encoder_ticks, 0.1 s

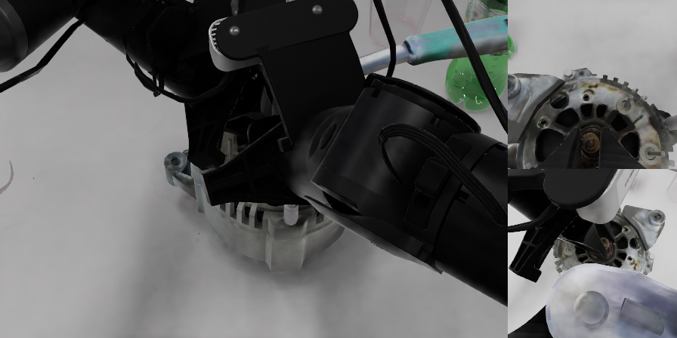R joints 53 95 -80 -27 53 44, 322 -19 232, 58 19 -79, 34 -94 2, 25. L joints -24 121 -105 -39 66 86, 392 -10 155, -6 -61 -79, -99 12 -2, 14. Camera 3 -2 703, 54 2 -84, 2 -100 -1
2648,3133,1139,1746,2653,2547,25,1779,3420,855,1609,2803,3027,14

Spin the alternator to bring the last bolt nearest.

2643,3097,1120,1780,2681,2492,0,1778,3422,857,1609,2801,3024,0
